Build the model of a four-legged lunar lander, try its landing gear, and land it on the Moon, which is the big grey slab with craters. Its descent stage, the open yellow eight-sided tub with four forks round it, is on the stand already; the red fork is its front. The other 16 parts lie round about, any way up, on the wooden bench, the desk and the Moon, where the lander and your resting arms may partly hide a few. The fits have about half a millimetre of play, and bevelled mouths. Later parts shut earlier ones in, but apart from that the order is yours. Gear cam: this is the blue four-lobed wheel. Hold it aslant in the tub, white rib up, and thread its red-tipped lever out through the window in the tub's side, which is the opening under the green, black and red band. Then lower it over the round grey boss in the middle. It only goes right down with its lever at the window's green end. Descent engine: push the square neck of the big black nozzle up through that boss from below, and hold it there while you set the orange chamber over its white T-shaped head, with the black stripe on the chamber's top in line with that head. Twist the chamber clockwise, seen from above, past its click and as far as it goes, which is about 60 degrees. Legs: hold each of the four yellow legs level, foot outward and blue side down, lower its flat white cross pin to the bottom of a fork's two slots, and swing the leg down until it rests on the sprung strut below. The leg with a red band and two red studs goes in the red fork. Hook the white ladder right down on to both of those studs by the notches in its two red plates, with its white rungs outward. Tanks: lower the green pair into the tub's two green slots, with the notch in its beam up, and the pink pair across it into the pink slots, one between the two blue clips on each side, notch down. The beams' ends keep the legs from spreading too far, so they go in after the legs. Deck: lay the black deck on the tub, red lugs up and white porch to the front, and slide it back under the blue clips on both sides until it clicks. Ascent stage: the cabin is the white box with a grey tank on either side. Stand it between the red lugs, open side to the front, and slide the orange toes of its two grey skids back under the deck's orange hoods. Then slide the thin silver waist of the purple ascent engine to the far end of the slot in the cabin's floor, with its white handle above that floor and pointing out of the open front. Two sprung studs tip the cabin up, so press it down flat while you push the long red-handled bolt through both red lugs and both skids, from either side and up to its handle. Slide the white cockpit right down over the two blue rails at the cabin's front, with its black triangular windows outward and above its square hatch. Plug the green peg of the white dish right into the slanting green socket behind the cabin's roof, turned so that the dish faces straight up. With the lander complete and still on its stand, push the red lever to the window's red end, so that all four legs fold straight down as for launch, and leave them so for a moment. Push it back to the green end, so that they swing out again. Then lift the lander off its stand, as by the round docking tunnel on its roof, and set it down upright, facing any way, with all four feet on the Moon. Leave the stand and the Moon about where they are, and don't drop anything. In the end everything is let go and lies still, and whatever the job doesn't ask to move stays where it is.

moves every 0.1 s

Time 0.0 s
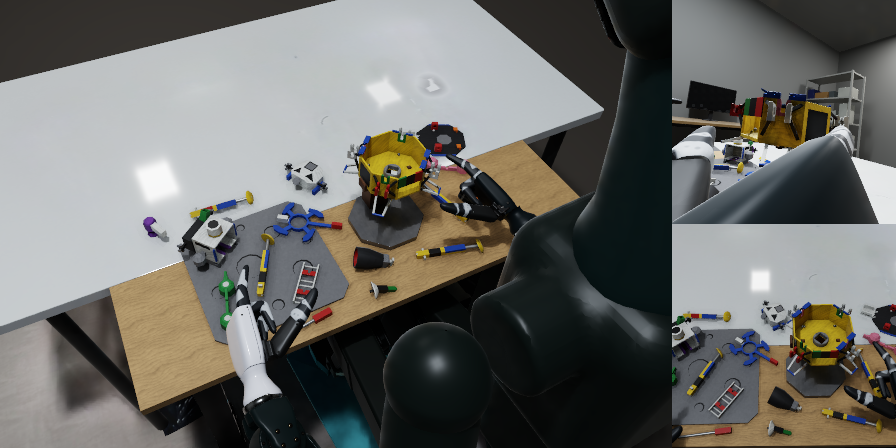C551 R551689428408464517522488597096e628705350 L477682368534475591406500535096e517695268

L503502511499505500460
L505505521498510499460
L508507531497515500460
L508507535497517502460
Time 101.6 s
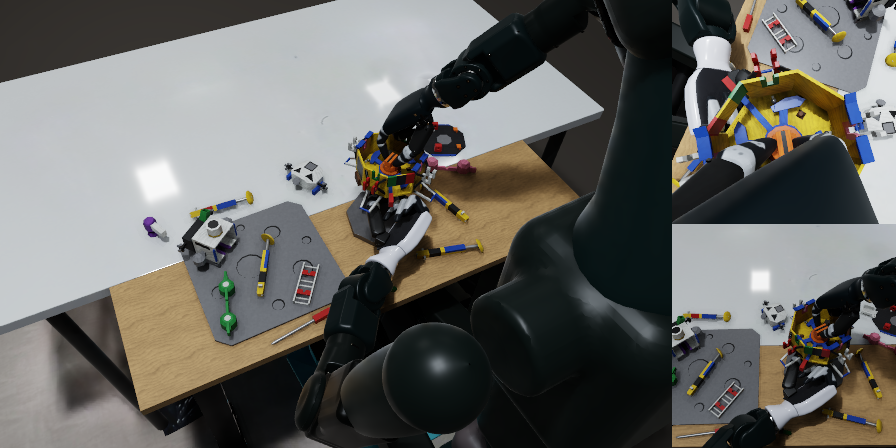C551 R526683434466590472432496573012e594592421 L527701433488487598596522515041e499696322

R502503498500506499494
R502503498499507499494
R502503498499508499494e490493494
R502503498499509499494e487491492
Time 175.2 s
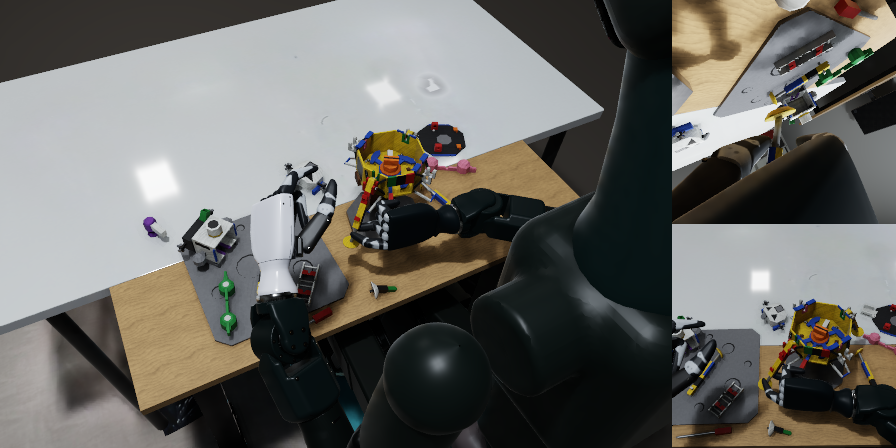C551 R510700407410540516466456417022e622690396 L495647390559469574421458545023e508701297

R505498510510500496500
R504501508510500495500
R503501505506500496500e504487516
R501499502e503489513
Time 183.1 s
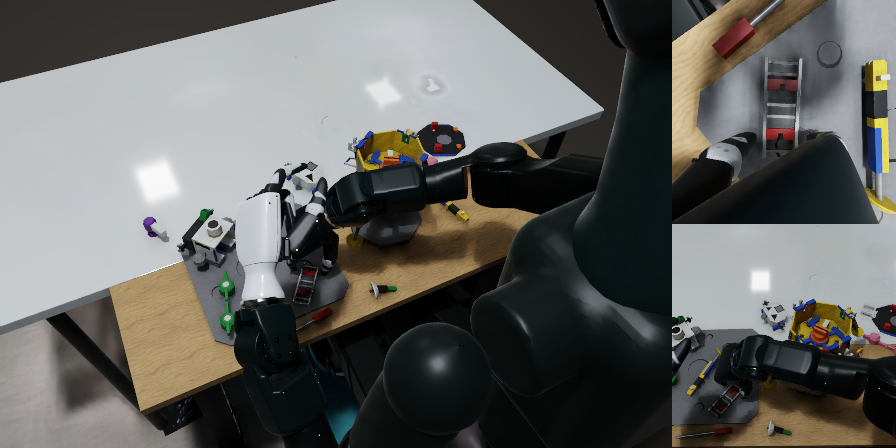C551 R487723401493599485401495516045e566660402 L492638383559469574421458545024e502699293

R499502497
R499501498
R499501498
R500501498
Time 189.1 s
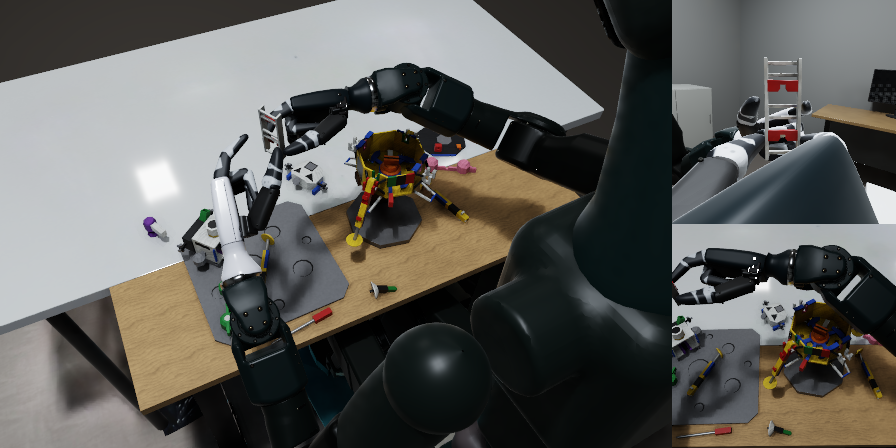C551 R479638398440493421421492561031e580655414 L474633391538436567413500549046e494697299

R501496501
R500497500
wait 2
L502496501499502502500
L504492503498504503500
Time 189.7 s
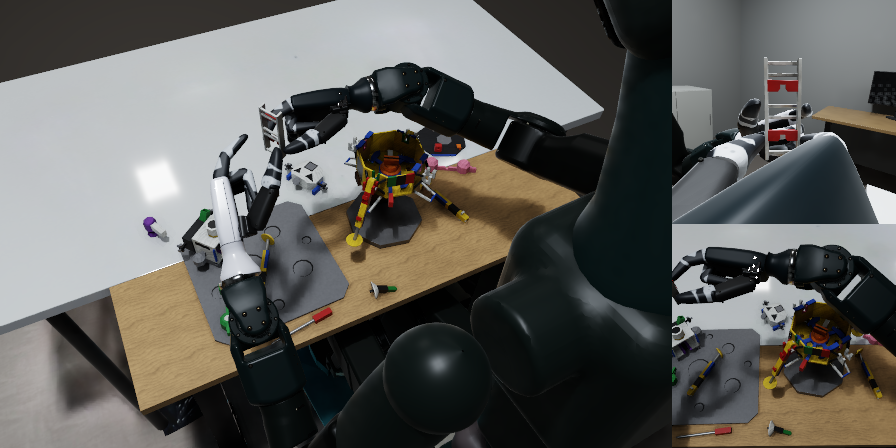C551 R479638398440493420421492561031e580655414 L474633391539437567413500550046e492696299

L505490505497504505500
L508488506498505506500
L508488507499504504500e479490502
L507490508e483492503
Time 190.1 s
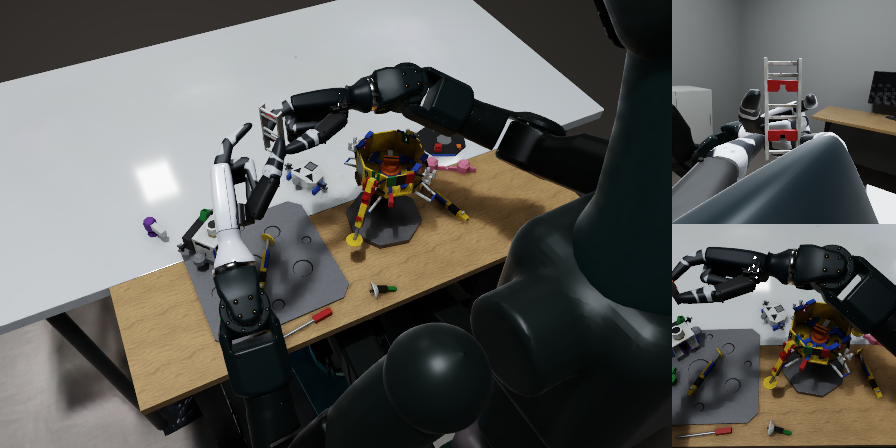C551 R479638398440493420421492561031e580655414 L476630394545441567416498554046e486693299

L507492508
L507492507
L505494505
L503496502e495497501
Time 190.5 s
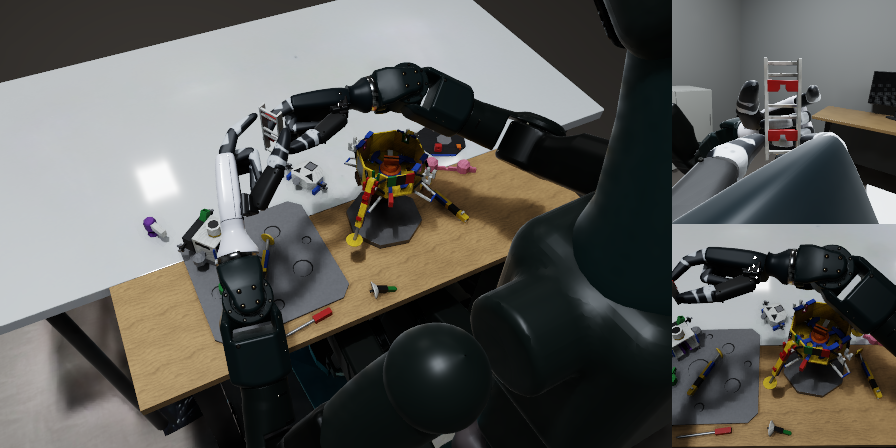C551 R479638398440493420421492561031e580655414 L477628396545441567416497554046e483692301

L501498501e495497499
L502498500
L501498500
hold
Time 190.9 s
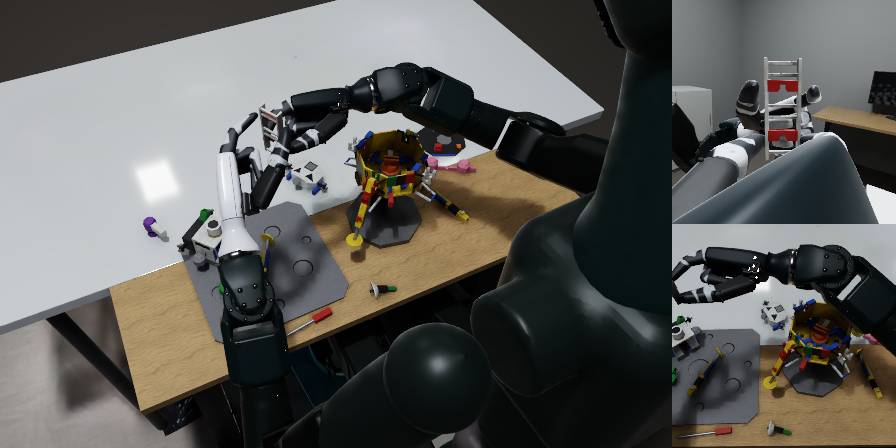C551 R479638398440493420421492561031e580655414 L477628396545441567416497554046e483692301

L500499500501500500460
L500499500500500500460
L500500500500500500475
L499500500500499500475
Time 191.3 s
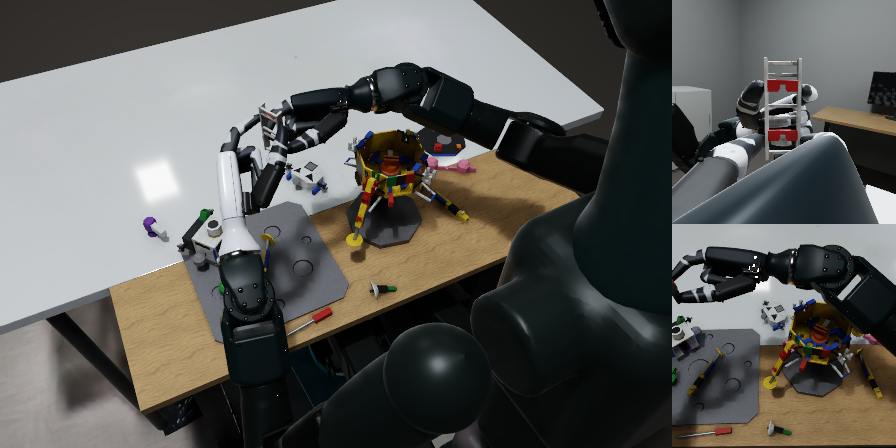C551 R479638398440492421421492561031e580655414 L478627396546441566416497555031e483692301

L499500500500499500475
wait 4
R500501500500500500528
R500501501500501500528
R500500500500500500522
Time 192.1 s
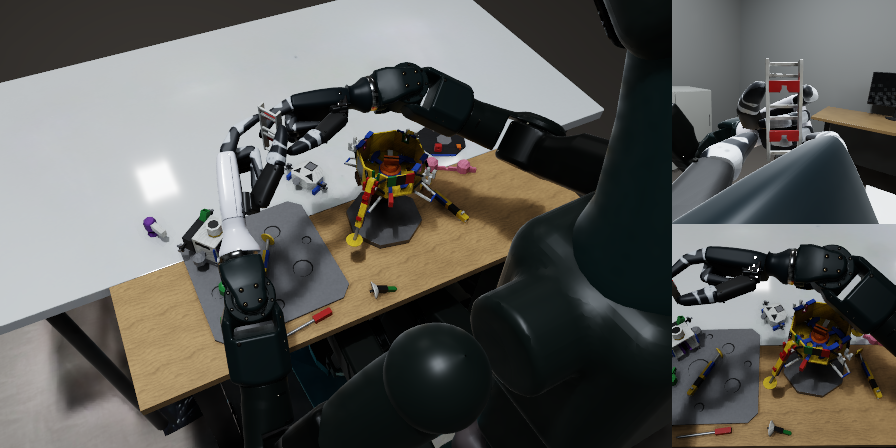C551 R479637398440492421421492561044e580655414 L478627396545441567416497554031e483692301

R500500500500500500506
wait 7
R502500503
R504501506
R507501511
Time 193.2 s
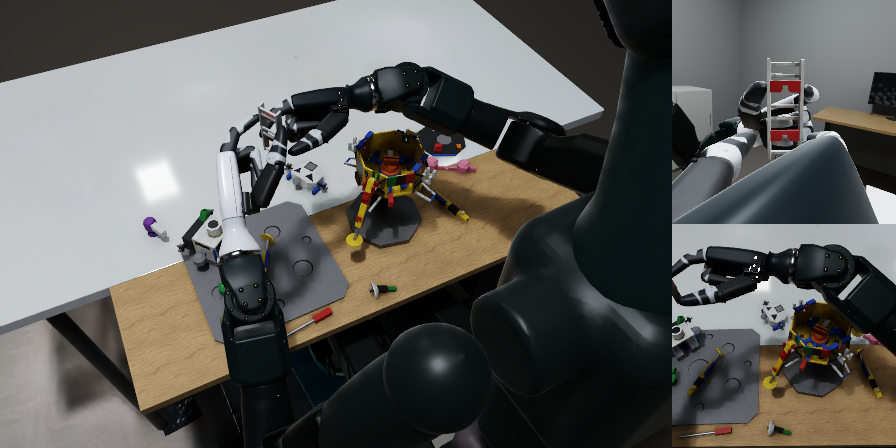C551 R480637399440493420421492560045e581655415 L478627396545441567416497554031e483692301

R509501514
R507500512
R506501510
R506501509
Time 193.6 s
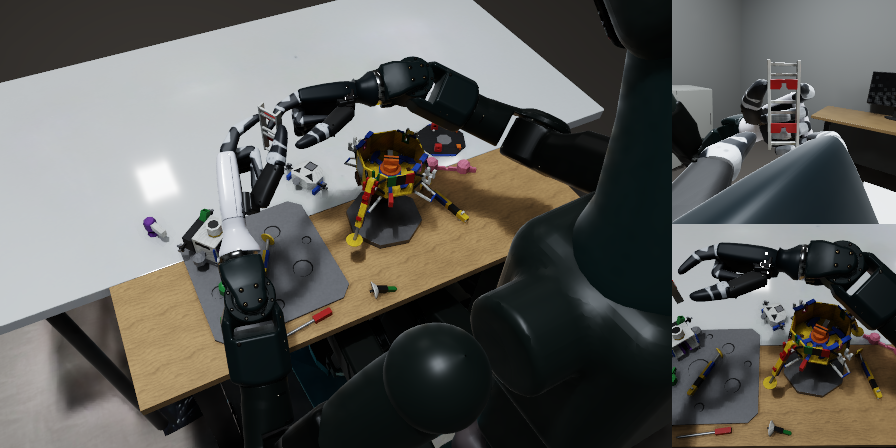C551 R482638402440493420421492561046e582655416 L478627396545441567416497554031e483692301

R506501509
R506501509
R505501508
R505501508
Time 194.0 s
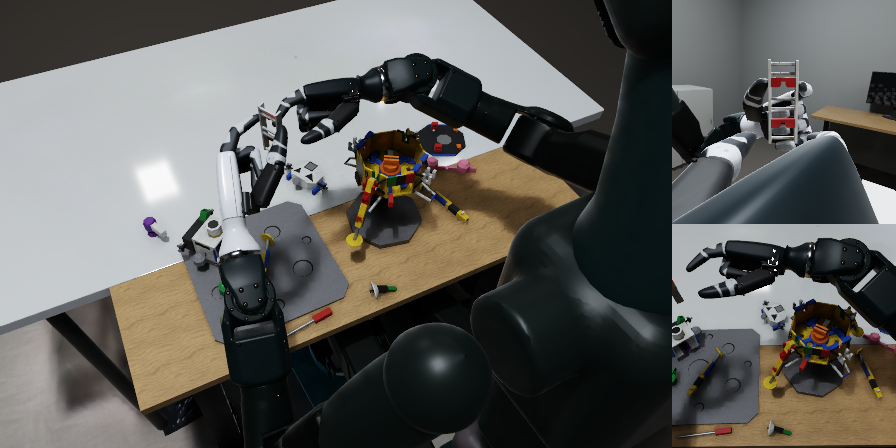C551 R484638405440493420421492561046e584655416 L478627396545441567416497554031e483692301

R504500506
R503500504
R502500502
hold
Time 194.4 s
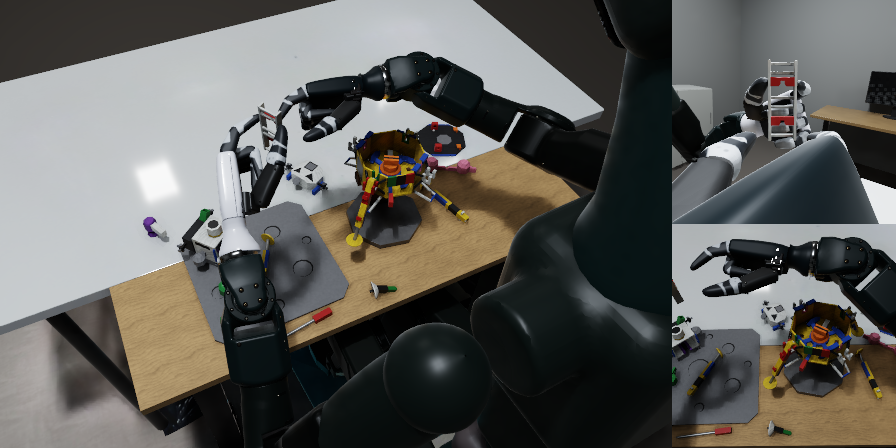C551 R485638406440493421421492561046e585654417 L478627396545441567416497554031e483692301

hold
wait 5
R510500504505502498477 L505511504498500501490
R520499508511504496477 L509522507495499503490
R527499514514506495488 L514531509493499504490
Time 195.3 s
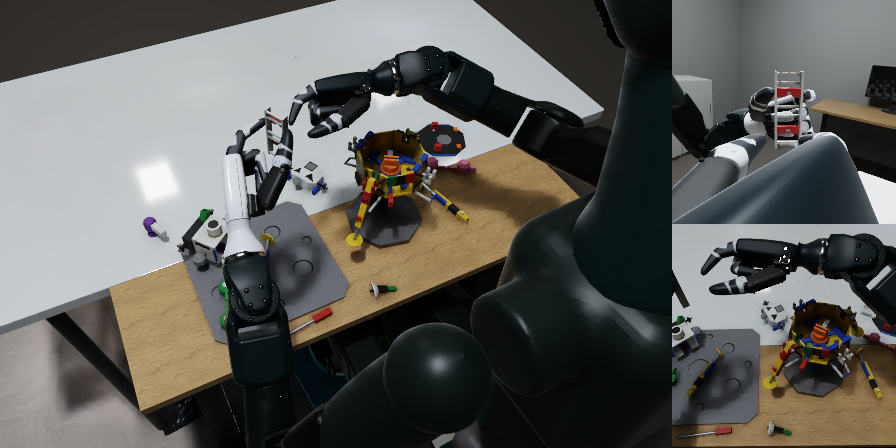C551 R489637407438500421422489562029e589653419 L480631397547445569415495553031e484692300

R529499518515508495500 L516534509493498503490
R525499516512507496500 L515529507494499502490e504502490
R523500513511506497500 L515528507494499502490e503501490
R522501511512506497500 L515532508492498504490
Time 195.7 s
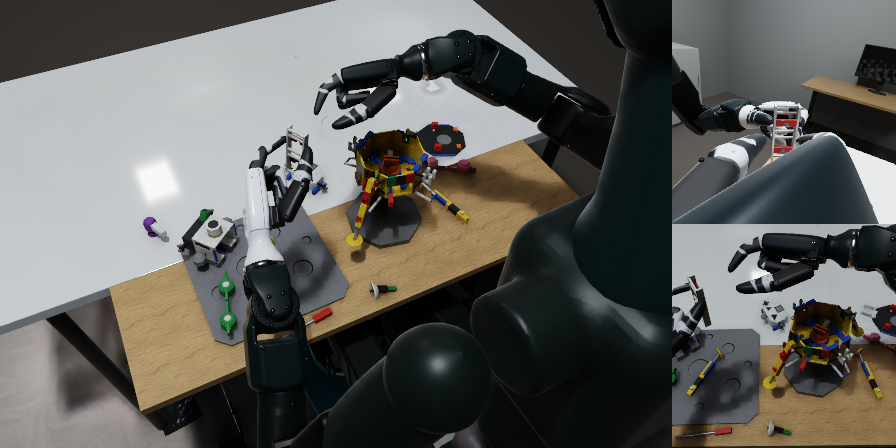C551 R498637411433515428426483565028e600650424 L486643400548454574415495552031e486693297

R523501510513506497500e530484511 L517534509491498503490
R516500508508504498500e522486509 L511523506494499501490
R516502510509504498500 L512522505495500501490
R517502509511505498500 L514527506493498503490
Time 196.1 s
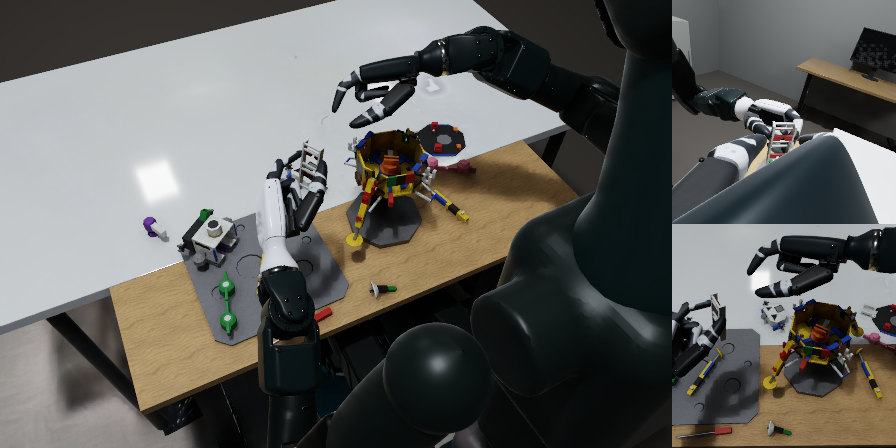C551 R505638413430526434429477566028e608646426 L491652403549463579414496551031e489694296

R520504508513505497500 L519534507491498503490
R514502507508504498500 L513522504494499501490e503501496
R513503507508504498500e518486505 L512521504494500501490e502500497
R515506507511504497500e521483505 L515527505492499502490
